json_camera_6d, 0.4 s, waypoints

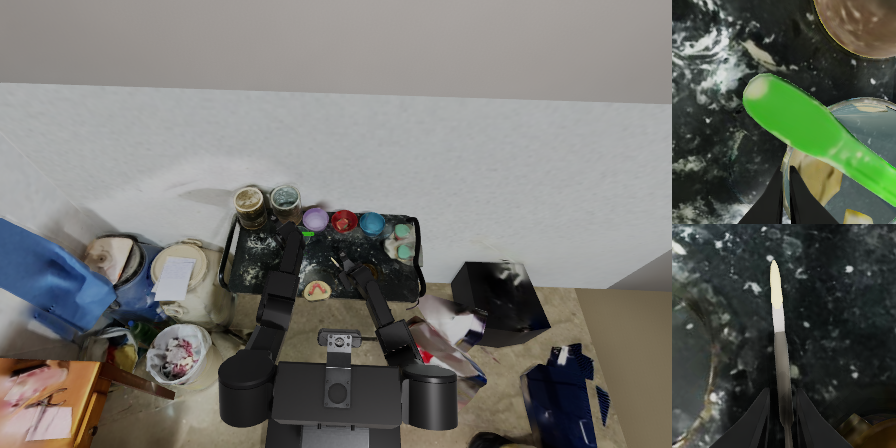R 40 197 1436, -29 6 96, 83 -47 28, 17. L -188 74 1463, -8 28 96, 78 -58 23, 4. Camera 1331, 1 -54 -84
{"right": {"position": [0.040, 0.197, 1.436], "rotation": [-0.470, -0.879, -0.082, 0.834, -0.473, 0.283], "gripper": 0.017}, "left": {"position": [-0.188, 0.074, 1.463], "rotation": [-0.624, -0.762, 0.172, 0.777, -0.584, 0.235], "gripper": 0.004}}

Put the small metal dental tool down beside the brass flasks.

{"right": {"position": [0.032, 0.193, 1.438], "rotation": [-0.475, -0.876, -0.086, 0.833, -0.479, 0.279], "gripper": 0.018}, "left": {"position": [-0.188, 0.074, 1.463], "rotation": [-0.622, -0.765, 0.167, 0.779, -0.583, 0.231], "gripper": 0.000}}
